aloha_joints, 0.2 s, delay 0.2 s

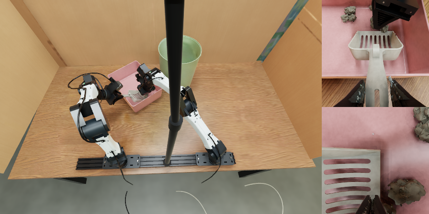R joints 40 153 144 -60 -11 7, 443 144 48, 16 35 -92, 57 -79 -20, 0. L joints 22 96 67 -47 45 70, 359 269 144, 43 -60 -68, -81 -59 1, 21. Camera -189 48 909, 51 -2 -86, -3 -100 0
[0.380, 1.669, 1.172, -0.821, 0.785, 1.225, 0.23, 0.694, 2.664, 2.511, -1.039, -0.188, 0.121, 0.00]

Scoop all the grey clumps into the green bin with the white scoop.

[0.385, 1.701, 1.209, -0.837, 0.785, 1.237, 0.00, 0.714, 2.690, 2.531, -1.045, -0.207, 0.143, 0.00]
